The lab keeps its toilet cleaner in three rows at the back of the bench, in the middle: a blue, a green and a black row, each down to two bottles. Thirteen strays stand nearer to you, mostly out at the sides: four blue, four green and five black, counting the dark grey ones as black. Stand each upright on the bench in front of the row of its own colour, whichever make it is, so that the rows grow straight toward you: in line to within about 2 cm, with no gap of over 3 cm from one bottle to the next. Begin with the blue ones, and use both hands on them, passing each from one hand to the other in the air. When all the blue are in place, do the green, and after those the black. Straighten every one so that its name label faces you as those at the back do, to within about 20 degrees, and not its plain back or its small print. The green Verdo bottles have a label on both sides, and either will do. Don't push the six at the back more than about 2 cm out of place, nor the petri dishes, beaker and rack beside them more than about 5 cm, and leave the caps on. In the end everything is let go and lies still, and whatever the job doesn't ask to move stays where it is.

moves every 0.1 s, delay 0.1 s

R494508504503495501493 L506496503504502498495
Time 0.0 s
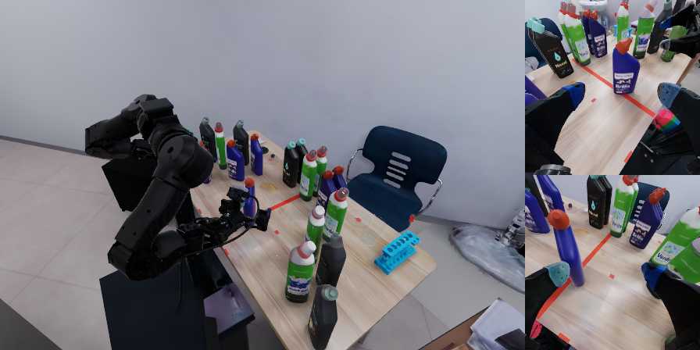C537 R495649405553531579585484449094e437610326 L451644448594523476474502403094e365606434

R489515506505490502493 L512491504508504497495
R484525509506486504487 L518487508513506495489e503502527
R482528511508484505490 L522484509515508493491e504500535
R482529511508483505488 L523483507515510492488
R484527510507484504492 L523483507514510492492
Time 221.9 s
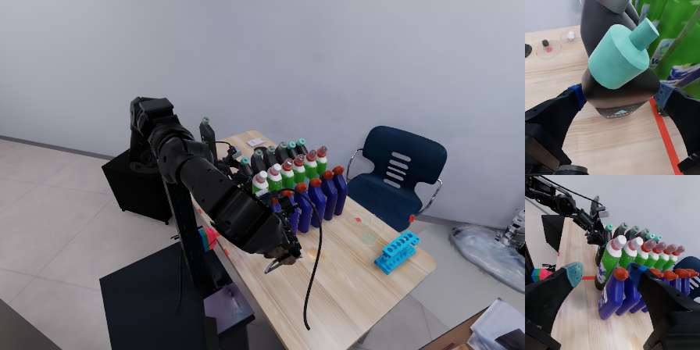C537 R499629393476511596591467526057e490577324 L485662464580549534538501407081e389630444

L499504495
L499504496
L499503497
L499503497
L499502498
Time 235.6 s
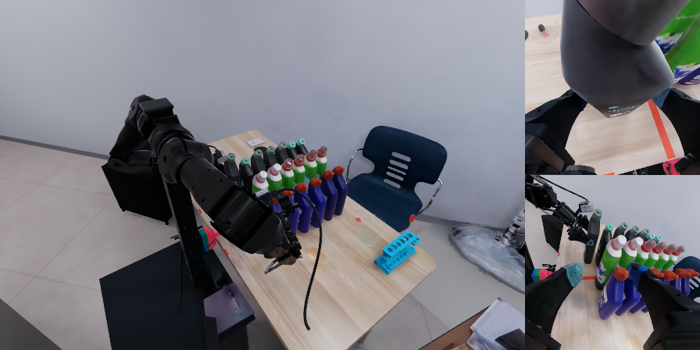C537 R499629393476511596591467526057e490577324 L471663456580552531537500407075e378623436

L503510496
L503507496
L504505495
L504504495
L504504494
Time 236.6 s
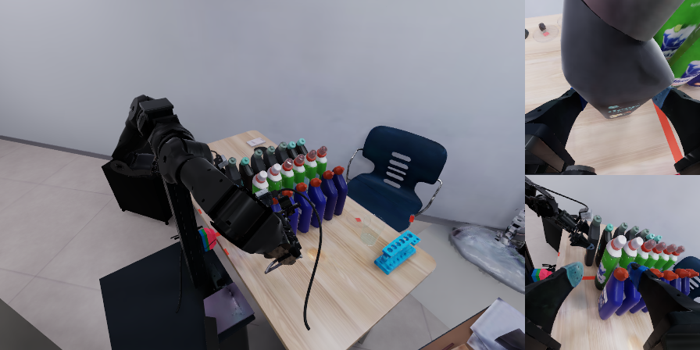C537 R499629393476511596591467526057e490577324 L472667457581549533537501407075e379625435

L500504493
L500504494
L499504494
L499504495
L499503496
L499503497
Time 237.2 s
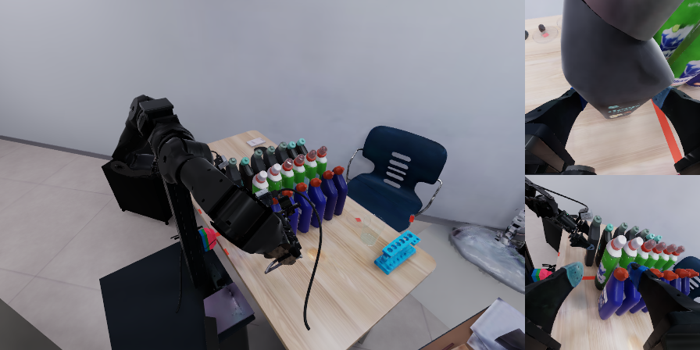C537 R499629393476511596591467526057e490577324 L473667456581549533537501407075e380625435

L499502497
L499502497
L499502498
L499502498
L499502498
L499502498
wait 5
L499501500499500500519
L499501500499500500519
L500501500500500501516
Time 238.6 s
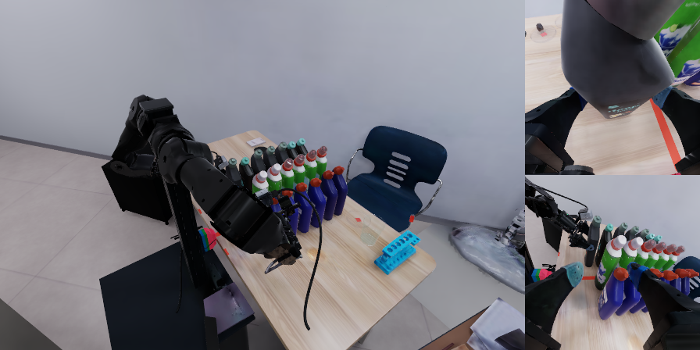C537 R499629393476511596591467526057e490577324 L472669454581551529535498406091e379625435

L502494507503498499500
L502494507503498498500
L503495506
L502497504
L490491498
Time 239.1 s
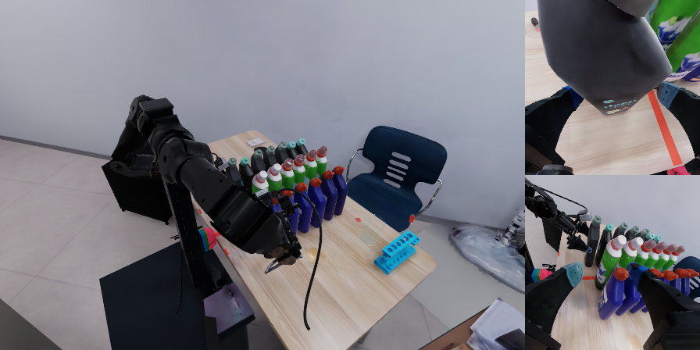C537 R499629393476511596591467526057e490577324 L472668454580551531536500407092e378624434

L480486494
L481489493
L484491495
L485491495
L485493495
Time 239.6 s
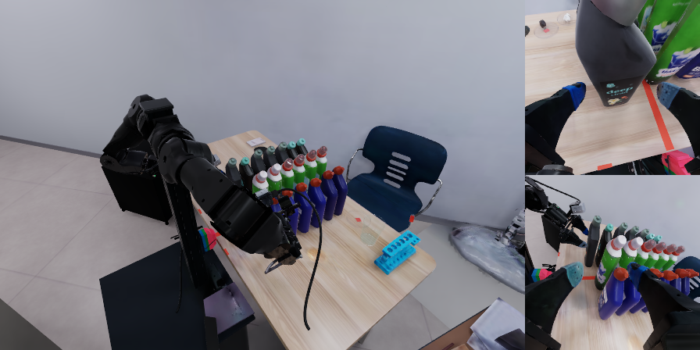C537 R499629393476511596591467526057e490577324 L465663451580550531537499407092e373618434

L488494496
L491495498
L492496498
L492496499
L492496498
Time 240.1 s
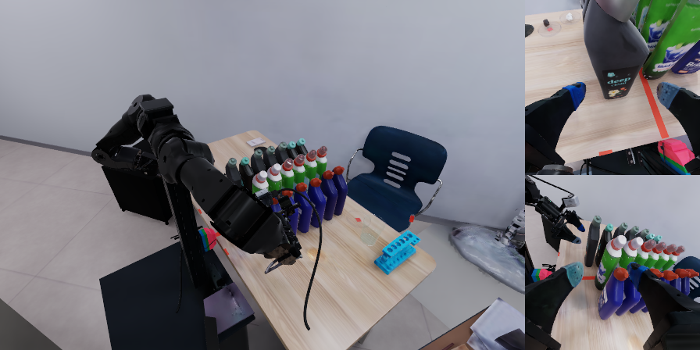C537 R499629393476511596591467526057e490577324 L460661450580550531537499407092e369614433

L493496498
L494497498
L497498500
L498500500
L499500501
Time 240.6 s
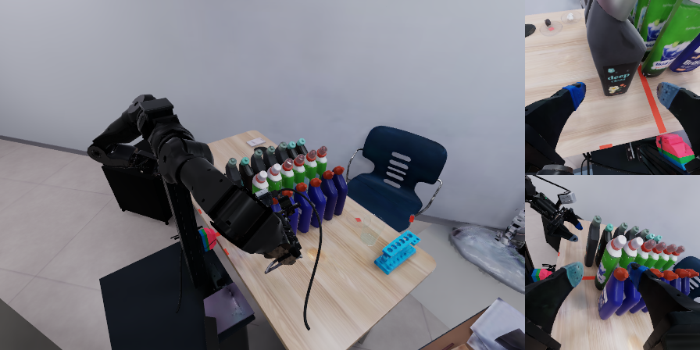C537 R499629393476511596591467526057e490577324 L459659449580550531537499407092e367611433

hold
hold
hold
hold
hold
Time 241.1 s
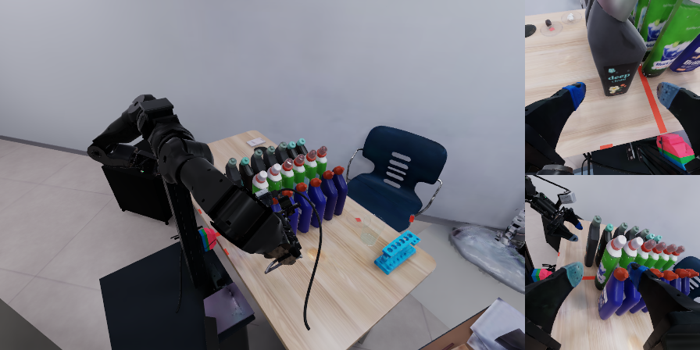C537 R499629393476511596591467526057e490577324 L458659449580550532537500407092e367611433

hold
hold
hold
hold
hold
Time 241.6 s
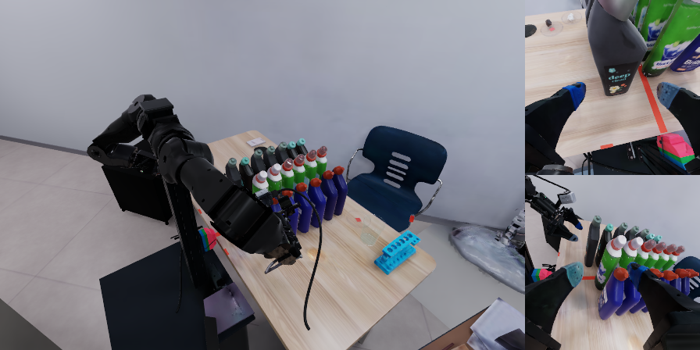C537 R499629393476511596591467526057e490577324 L458659449580550532537500407092e367611433

hold
hold
hold
hold
hold
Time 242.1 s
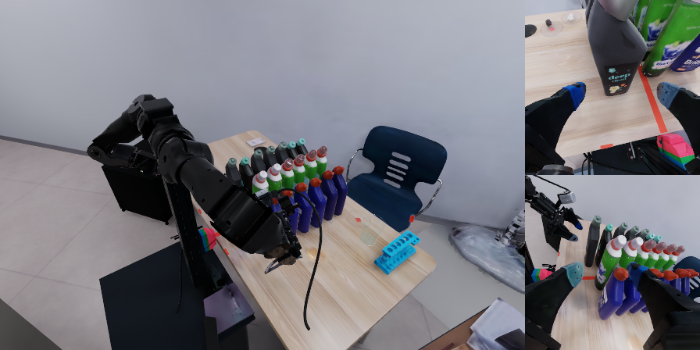C537 R499629393476511596591467526057e490577324 L458659449580550532537500407092e367611433

done
